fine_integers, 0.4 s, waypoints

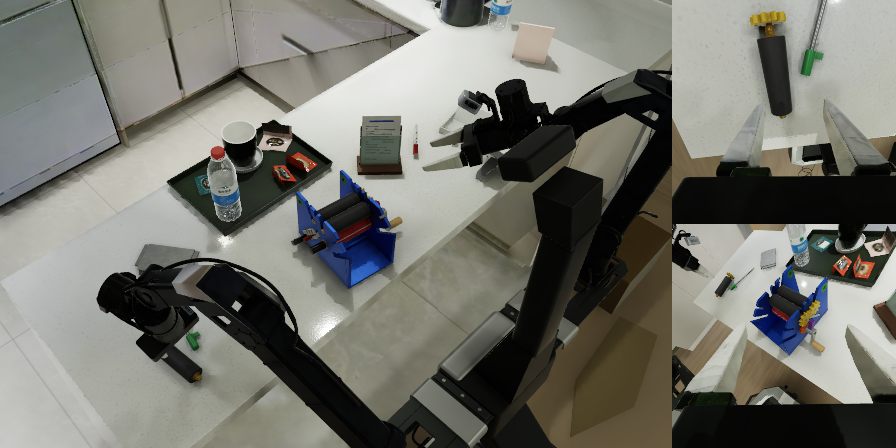R 324 -148 271, 68 61 -41, 55 -79 -27, 98. L 423 446 109, 23 -17 -96, 7 -98 19, 56. Camera -235 649 1148, 48 -45 -75, -69 -73 0
32450,-14806,27089,-22059,-4889,-12739,9799,42288,44628,10864,29413,1318,3360,5608

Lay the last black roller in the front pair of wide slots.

32454,-14818,27079,-22061,-4908,-12746,9900,42611,46417,10606,29193,2216,3165,5722
